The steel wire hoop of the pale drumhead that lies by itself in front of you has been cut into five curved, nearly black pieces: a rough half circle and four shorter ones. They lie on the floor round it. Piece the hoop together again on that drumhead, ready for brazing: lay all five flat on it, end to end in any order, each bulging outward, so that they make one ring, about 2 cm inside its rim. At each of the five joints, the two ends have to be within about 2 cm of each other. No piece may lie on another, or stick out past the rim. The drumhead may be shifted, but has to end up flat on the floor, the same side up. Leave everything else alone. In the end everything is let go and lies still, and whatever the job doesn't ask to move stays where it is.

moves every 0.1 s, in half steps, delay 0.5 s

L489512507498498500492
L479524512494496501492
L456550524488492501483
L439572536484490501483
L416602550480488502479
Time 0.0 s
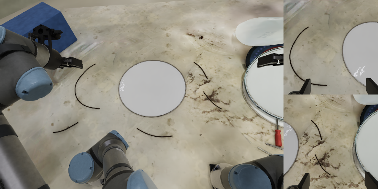C560 R608611343505587549600499491088 L414612357505587549600499491087

L399624560478486502483
L386642567478486500479
L378654572478484500483
L374662574478484500480
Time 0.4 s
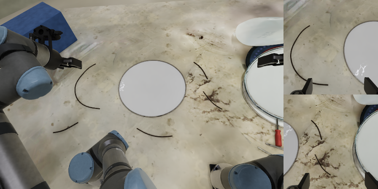C560 R608611343505587549600499491088 L411615359504589546600499493079

L372666574476484500483
L374670572476484500480
L374672572476484500483
L376674570476484498479
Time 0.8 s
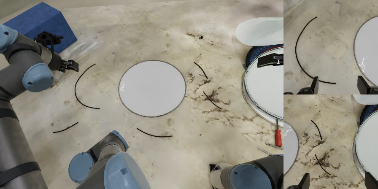C560 R608611343505587549600499491088 L399630366501592538600499498062

L378676570476484498483
L380678569478484498483
L384680567478484498487
L390684565478486498492
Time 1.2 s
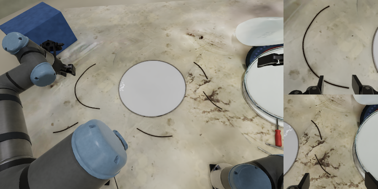C560 R608611343505587549600499491088 L383650375499596529600500505045

L393686560478486498500
L407680553478486496500
L418672546478484496500
L439652534478486496500
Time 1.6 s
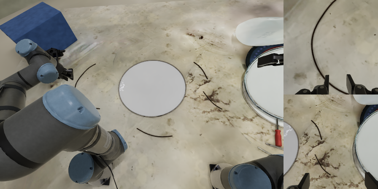C560 R608611343505587549600499491088 L369671384498598519599499511028

L454634526480486496500
L471604517484490498500
L483578510488492499500
L490550505492494499500
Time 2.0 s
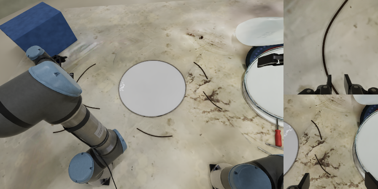C560 R608611343505587549600499491088 L357692391499600510598500517024

L494530503
L496516502
L498508502
L498504502
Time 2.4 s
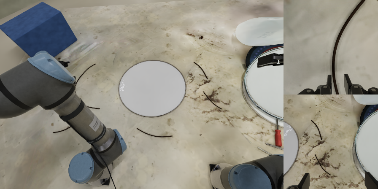C560 R608611343505587549600499491088 L352707393500600502597500523024

hold
hold
hold
hold
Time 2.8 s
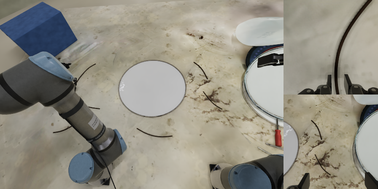C560 R608611343505587549600499491088 L351711394500600500597500524024

hold
L500508498
L498518496
L498522496
L498526496
L498522496
L500516498
L500512498
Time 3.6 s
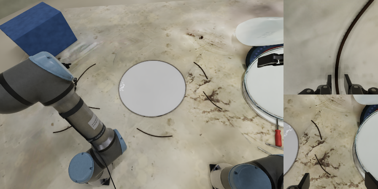C560 R608611343505587549600499491088 L351711394500600500597500524024

L500508498
L500506498
hold
L500502498500500500476
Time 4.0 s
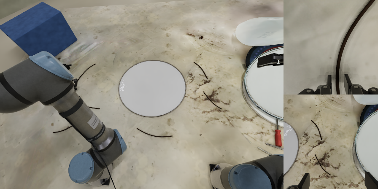C560 R608611343505587549600499491088 L351714394500600500597500524024

L500502500500500500476
L500500500500500500476
L500498500
L500486500500500500485
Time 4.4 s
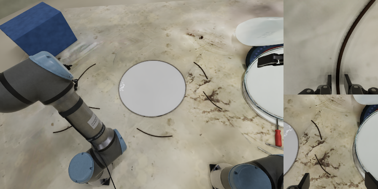C560 R608611343505587549600499491088 L351715394500600500597500524024

L500474500500500500493
L500460500500500500493
L498446502502500500493
L498450502
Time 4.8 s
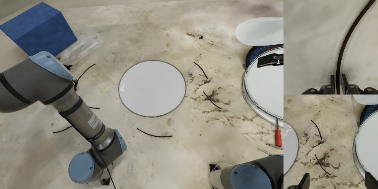C560 R608611343505587549600499491088 L351715394500600500597500524007

L498456502
L498468502
L498478502
L498486502
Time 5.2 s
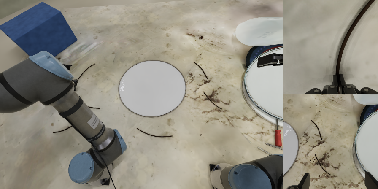C560 R608611343505587549600499491088 L351713393501600499597500524007

L500490502
L500494502
L500496502
hold
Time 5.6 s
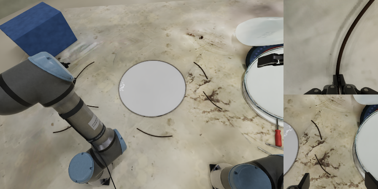C560 R608611343505587549600499491088 L351708393501600500597499524007

hold
hold
hold
L514492503498502500493
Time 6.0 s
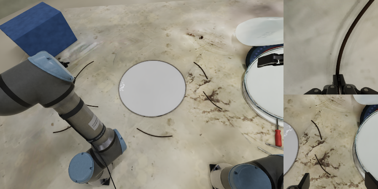C560 R608611343505587549600499491088 L351707393501600500597499524007

L527482508498506500493
L564472514498514500493
L592464521500524502493
L636464531500532502493
L668466536500536500493
L693470542500538500493
L709474545500540500493
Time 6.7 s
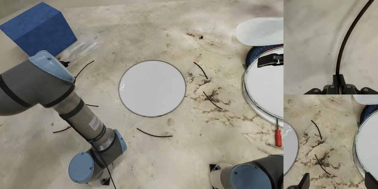C560 R608611343505587549600499491088 L353706394501600500597499523007

L717482548500540500493
L721486548500540500493
L724496549500540500493
L726500549500540500493
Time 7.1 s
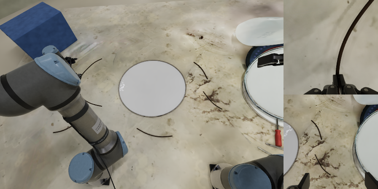C560 R608611343505587549600499491088 L369701399500600500599500510007

L724510549500540500493
L724524549498540500493
L709538545498538500493
L695552542498536500493
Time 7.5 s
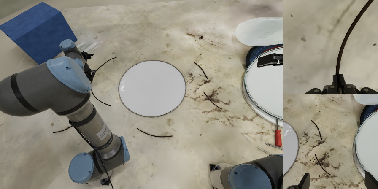C560 R608611343505587549600499491088 L395699404500600500600500493007

L658564533498530500493
L627574528500524500493
L584570518500518500493
L553562511500510500493
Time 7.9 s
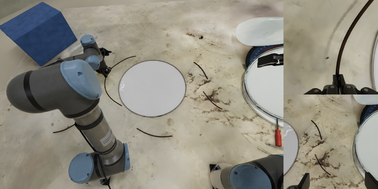C560 R608611343505587549600499491088 L422700411500600500597500477007

L529546505500506500493
L514530503
L508520499
L504514498
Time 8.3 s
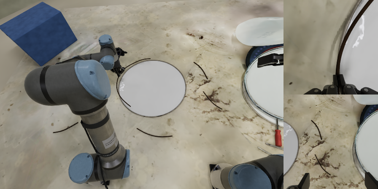C560 R608611343505587549600499491088 L440707415500600500594500465007

L502510498
L502506498
hold
hold
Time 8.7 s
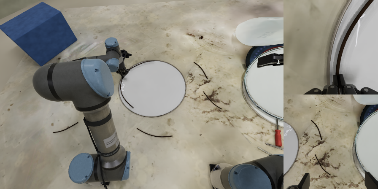C560 R608611343505587549600499491088 L443712416500600500593500463007

hold
hold
hold
L498498500500500500517
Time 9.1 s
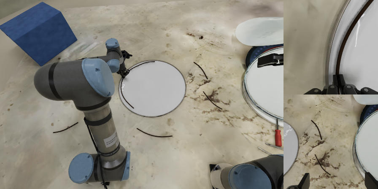C560 R608611343505587549600499491088 L444713416500600500593500463007

L498498500500500500517
L491482493500502500517
L487464487500506500517
L460448460500514500513
L438438434500520500500
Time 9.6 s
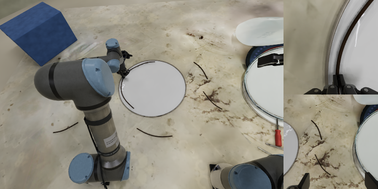C560 R608611343505587549600499491088 L444713416500600500593500463007

L404438398500526500500
L379442371500530500500
L361450348500532500500
L350460335500534500500
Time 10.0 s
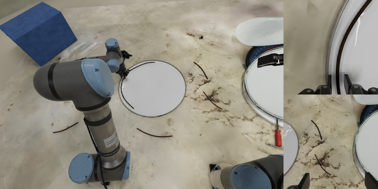C560 R608611343505587549600499491088 L443711414500600500592500461023

L345468330502534500500
L341476326502534500500
L341484324502534500500
L341490322502534500500
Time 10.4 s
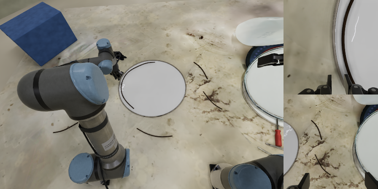C560 R608611343505587549600499491088 L431704402500600499587500451024

L341496322500534500500
L341500322500534500500
L341506322500534500500
L341510322500534500500
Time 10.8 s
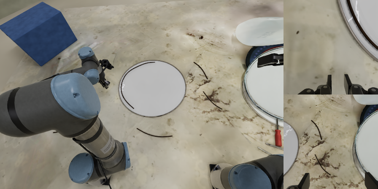C560 R608611343505587549600499491088 L412700382500600500580500440024

L341516322500534502500
L341520322500534502500
L347528329500534502500
L354534337500534500500
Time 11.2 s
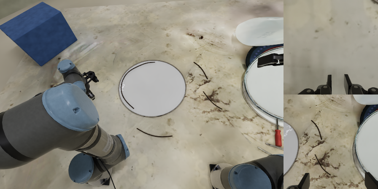C560 R608611343505587549600499491088 L392699360501600500570499429024

L374542359500532500500
L394548377500530500500
L423548411500524500500
L448546439500518500500
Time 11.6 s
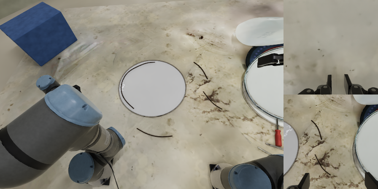C560 R608611343505587549600499491088 L373701339500600500559500420024

L468534463500512500500
L482524480500508500500
L491514489
L495508494
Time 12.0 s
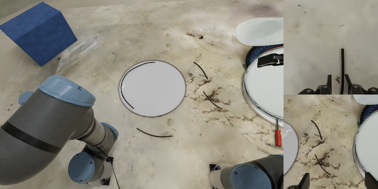C560 R608611343505587549600499491088 L358706323500600500548500412024

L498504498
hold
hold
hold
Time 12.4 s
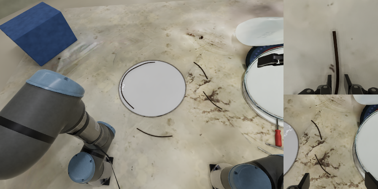C560 R608611343505587549600499491088 L354710319500600500544500410023

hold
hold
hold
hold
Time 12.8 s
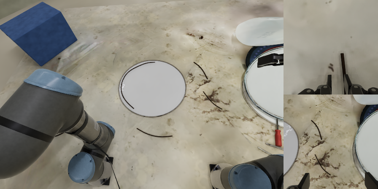C560 R608611343505587549600499491088 L354711319500600500543500410023

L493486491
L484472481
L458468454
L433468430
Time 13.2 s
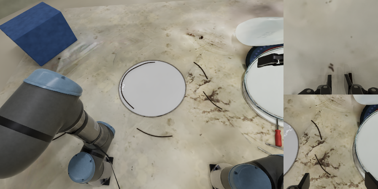C560 R608611343505587549600499491088 L354711319500600500543500410023

L420484417
L415500410
L429516424
L446528443
L464524463
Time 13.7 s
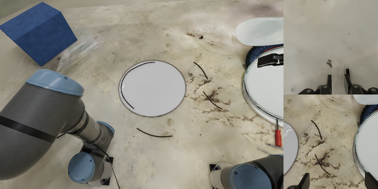C560 R608611343505587549600499491088 L351708315501600500543499410023

L480518478
L489510489
L495506494
L498502498
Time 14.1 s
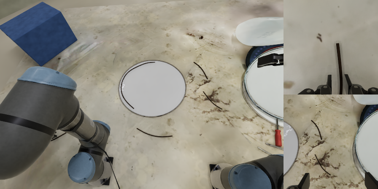C560 R608611343505587549600499491088 L342709305500600500543499410023

hold
hold
hold
L500510498
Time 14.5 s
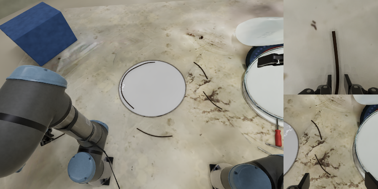C560 R608611343505587549600499491088 L340711303500600500543500410023

L498520498
L498526498
L498528498
L500522498
L500516498
L500510500
L500506500
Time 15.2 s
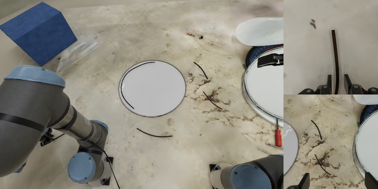C560 R608611343505587549600499491088 L339712303500600500543500410023

hold
hold
L502502500500498500476
L502500500500498500476
